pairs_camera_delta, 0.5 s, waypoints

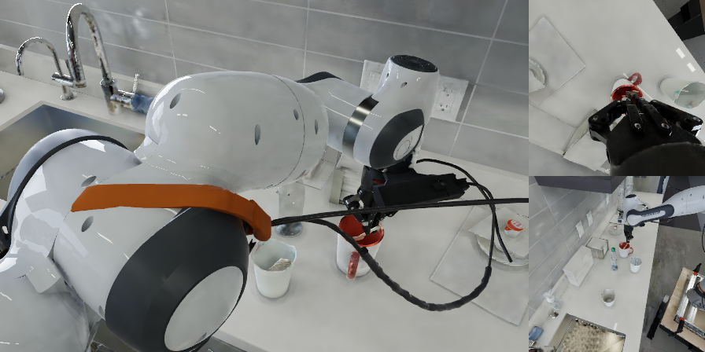R 207 99 834, -2 76 65, -96 16 -21, 10. Camera 950, 0 -75 -66

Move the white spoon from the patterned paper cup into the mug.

position x=+1 y=+26 z=+32 rotation rx=+0.8 ry=+0.9 rz=-0.8 grip=-9
